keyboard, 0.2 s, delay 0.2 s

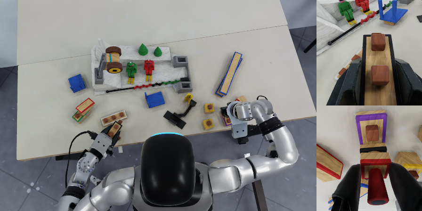R 257 964 287, -4 97 25, -98 0 -19, 31. L -159 951 214, 47 33 82, 82 19 -54, 31. Camera 1013, 0 95 31, 100 0 0

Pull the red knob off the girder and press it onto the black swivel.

R> x14 L> a1 f1 w3 x14
